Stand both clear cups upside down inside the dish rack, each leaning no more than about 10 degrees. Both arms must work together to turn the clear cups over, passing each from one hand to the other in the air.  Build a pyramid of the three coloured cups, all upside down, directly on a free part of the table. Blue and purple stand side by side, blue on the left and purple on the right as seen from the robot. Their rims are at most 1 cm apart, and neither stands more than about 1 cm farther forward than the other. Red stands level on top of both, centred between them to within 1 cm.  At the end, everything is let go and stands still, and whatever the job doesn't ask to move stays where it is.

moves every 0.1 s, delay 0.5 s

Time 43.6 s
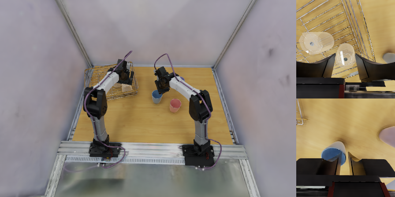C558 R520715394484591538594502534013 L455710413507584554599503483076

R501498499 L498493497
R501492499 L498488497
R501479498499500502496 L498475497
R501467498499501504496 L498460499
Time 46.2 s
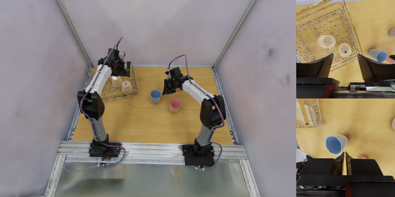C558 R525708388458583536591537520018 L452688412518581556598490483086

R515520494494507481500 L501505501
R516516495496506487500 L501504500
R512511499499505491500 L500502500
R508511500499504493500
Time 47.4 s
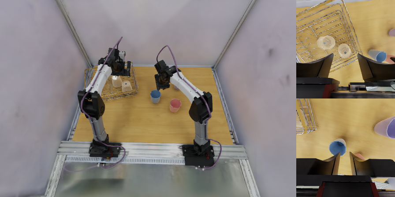C558 R519700392488591540598504520033 L453688413519581556598490482086

R500505502
R499505501
R499505501
R500503501
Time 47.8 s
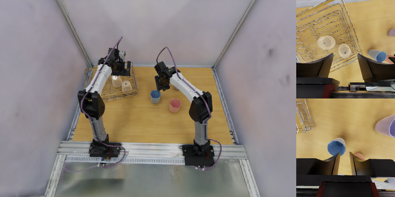C558 R520702391489592539598503520033 L453688413519581556598490482086

hold
R501498501
hold
hold
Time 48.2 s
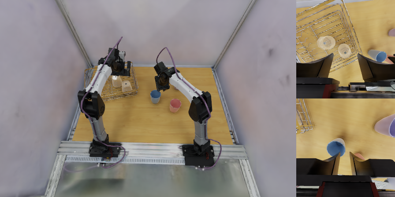C558 R520703392491592539598502519033 L453688413519580556598490482086

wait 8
R499506500
R498514500
R498523501
R498531500
R498529501
R497526502
R497519502
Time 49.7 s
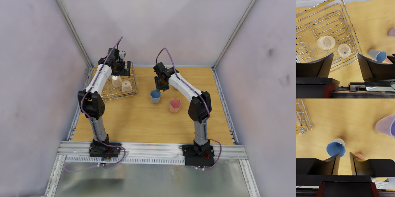C558 R519704392491592539598501519033 L453688413519580556598490482086

R497515502
R498510501
R499508500
R500508498499500500466
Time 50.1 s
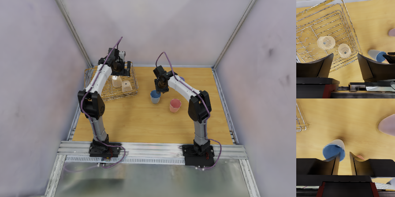C558 R520712392492592538598501519033 L453688413519581556598490482086

R500509497498500500466
R501508497498500499478
R501507497
R501507497
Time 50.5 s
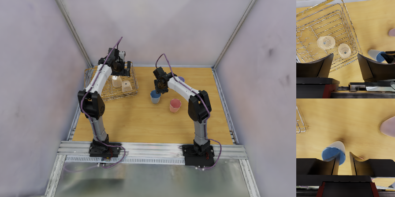C558 R519714393491591540598502519033 L453688413519581556598490482086

R501507497
R501501497 L501500499500500499500
R501494497 L501500498500500498500
R501481496498500502496 L503500496499501494500
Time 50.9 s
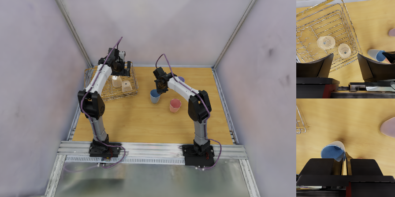C558 R519714393490591540598502518004 L453688413519581556598490482086

R502469496499500504496 L504500494498502491500
R502461496500501512496 L505499491497502486500
R500455496502502520496 L505499488497503482500
R502456495503503527496 L508499483496503477500
R502458494505503532496 L512496482497504474500
R496462495507502535496 L516492481497505472500
R490466496508502536496 L519490481498505471500
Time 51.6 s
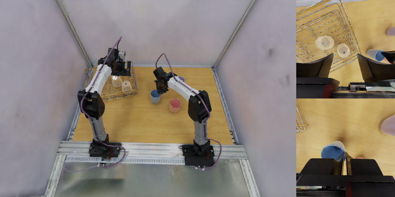C558 R519713392491592538598502519004 L454687413523580555597486480086

R485466497508501537496 L521489478498506470500
R483462497509501537496 L522489475498506470500
R482456497510501538496 L523487472498506470500
R481451496511501538496 L523486471498506470500
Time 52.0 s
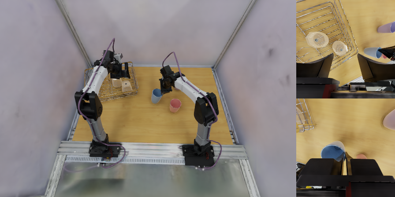C558 R523708389476590537597521514004 L454689408538578549592468480086

R480447494511501538496 L523485470498506470500
R480445493512501538496 L523485470498506470500
R480445492512501538496 L522486471498506470500
R481445492512501538496 L520486472498506469500
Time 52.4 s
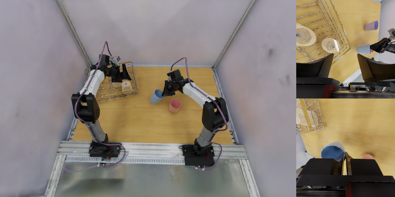C558 R523708384455580539589546509004 L458689402558568544581445479086

R482445493512501538496 L518485474498507469500
R483445494512500538496 L516484476498507470500
R484446495513500538496 L516481478498507470500
R484447496513501538496 L516479479499507470500
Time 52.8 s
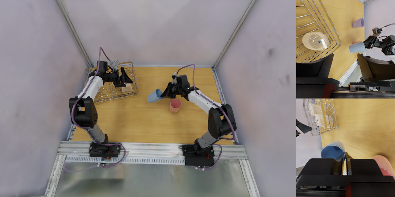C558 R520703380436563545572569506004 L463687393575554539564426479086

R483448497514501536496 L518476480500507473500
R481451499514500533496 L519473482501507476500
R481456500513500529496 L518472485502506481500
R483461499512499523496 L517478486501506485500
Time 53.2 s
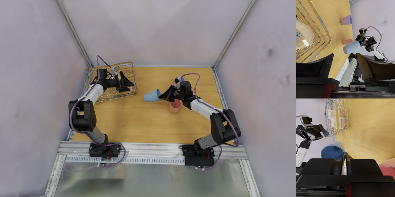C558 R517699376424541550549587503004 L468687386588534534542411482086

R487463498512500518496 L514487488499505489500
R490464500512501514496 L511495490497504491500
R492469500510501512496 L511499490496503493500
R492475500508501510496 L510502491496502494500
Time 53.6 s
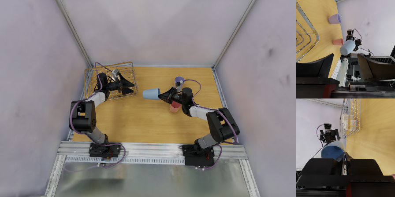C558 R513695375418517554523597505004 L472683382594513532519403483086

R493480500507501508496 L510503491496502494500
R494481500507501506496 L509504493496501495500
R496482500507500505496 L507507495495501496500
R498482501506500504496 L504508497495500497500
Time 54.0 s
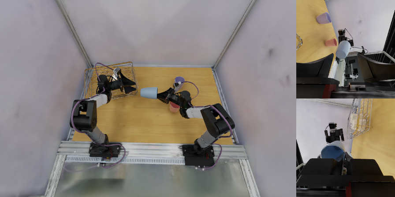C558 R509691374416503555509599509004 L476676380596501528507402480086

R499484501506500503496 L503510498495499498500
R499484501506500503496 L502511499495499499500
R499485501506500503496 L502512499495499499500
R499484501506500503496 L502512499495499499500
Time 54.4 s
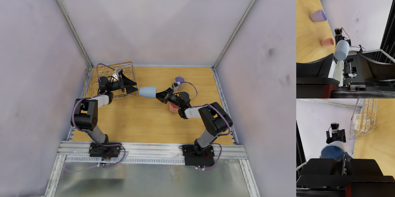C558 R507689374417498555505599510004 L478674377597497524502402480086

R499485501505500503496 L502511499496499499500
R499488501504500502496 L502506501
R499490501503500502496
R499491501503500501496 L500498502
